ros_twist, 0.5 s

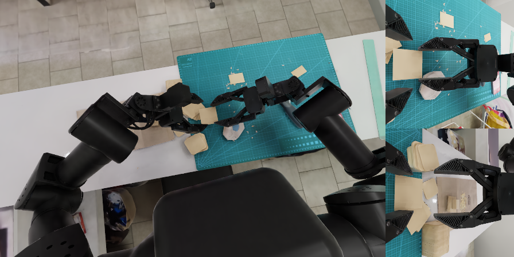R 316 -84 66, -2 87 -49, 100 2 -1, 58. L 317 -40 93, 0 -73 -68, -100 0 0, 76. Camera 159 20 719, 18 -3 -98, -17 -99 0

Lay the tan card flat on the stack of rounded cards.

right_twist: {linear: {x: 0.000, y: 0.000, z: 0.000}, angular: {x: 0.00, y: 0.00, z: 0.00}}
right_gripper: {position: 0.054}
left_twist: {linear: {x: 0.002, y: -0.018, z: -0.048}, angular: {x: 0.00, y: 0.01, z: 0.00}}
left_gripper: {position: 0.068}
